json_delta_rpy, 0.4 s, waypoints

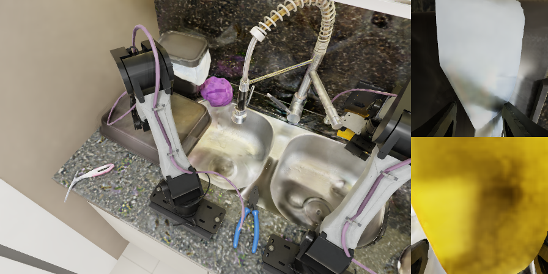R 460 -230 162, 36 -11 -93, 89 -27 38, 90. L 347 421 284, 99 10 -9, 8 3 100, 38. Camera -200 -4 876, 51 27 -82, 47 -88 0

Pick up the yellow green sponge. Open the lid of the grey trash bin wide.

{"right": {"position": {"x": -2.0, "y": -1.0, "z": -3.0}, "rotation": {"roll": 0.3, "pitch": 0.1, "yaw": -0.8}}, "left": {"rotation": {"roll": 0.0, "pitch": 0.0, "yaw": 0.1}}}
